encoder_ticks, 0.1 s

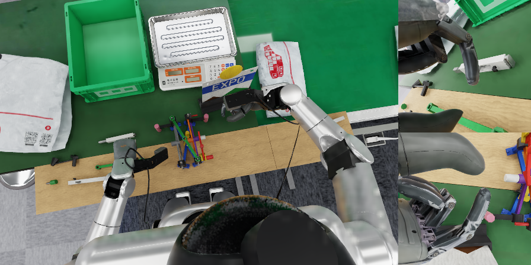R joints -49 -26 51 -71 -27 55 16, 376 -110 207, -70 55 -45, 69 38 -61, 18, tips 65 141 101, 66 140 131, 26 100 80, 23 99 84, 8 124 87. L joints 1 8 -22 -104 -71 -42 28, 310 234 73, 1 14 -99, -100 -8 -2, 26, tips 40 -133 112, 23 -138 146, -11 -109 87, -17 -111 85, -26 -133 88. Camera 155 10 1008, 22 -3 -98, -13 -99 0
1485,1750,2628,1235,1742,2669,2233,18,65,141,101,66,140,131,26,100,80,23,99,84,8,124,87,2055,2143,1803,862,1243,1567,2365,26,40,-133,112,23,-138,146,-11,-109,87,-17,-111,85,-26,-133,88

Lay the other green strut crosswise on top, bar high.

1485,1750,2628,1235,1742,2669,2233,22,64,142,100,66,140,131,26,100,80,23,99,84,8,124,87,2089,2138,1824,901,1237,1625,2368,24,40,-133,112,23,-138,146,-11,-109,87,-17,-111,85,-26,-133,88
